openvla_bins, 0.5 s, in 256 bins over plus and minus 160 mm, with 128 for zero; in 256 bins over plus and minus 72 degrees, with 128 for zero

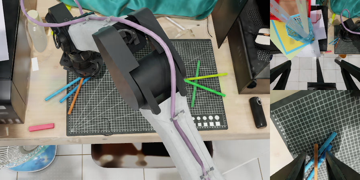R -137 -61 911, -5 22 97, 96 29 -2, 35. L -323 -92 435, -14 -7 99, 99 -3 13, 90. Camera 845, 11 -40 -91

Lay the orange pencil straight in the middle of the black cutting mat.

128 128 128 128 128 128 84 128 128 128 128 128 128 255
